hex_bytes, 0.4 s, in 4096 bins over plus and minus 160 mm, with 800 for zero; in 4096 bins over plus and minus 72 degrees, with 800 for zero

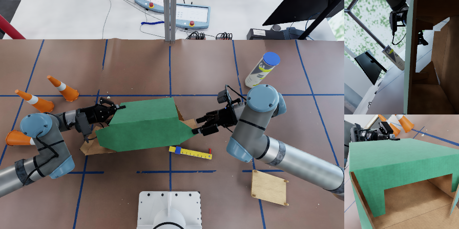R 99 648 191, -83 54 -11, 32 64 70, 88. L -212 658 278, 93 18 33, 12 69 -71, 4. Camera 796, 1 94 35, 100 -1 0

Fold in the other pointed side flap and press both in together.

8299108FC8637ED7D1000800800800800800800FFF
